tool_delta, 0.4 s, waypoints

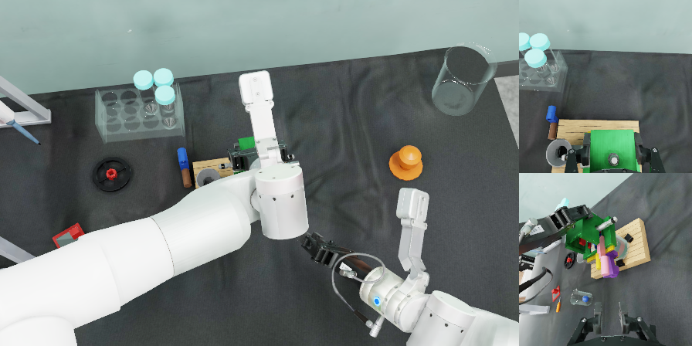R 82 949 350, -58 47 66, 71 70 12, 21. L -6 928 502, -14 71 69, 98 1 19, 51. Camera 1083, 0 90 44, 100 0 0

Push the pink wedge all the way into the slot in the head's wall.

R500500500500500500502 L483508481499500502459
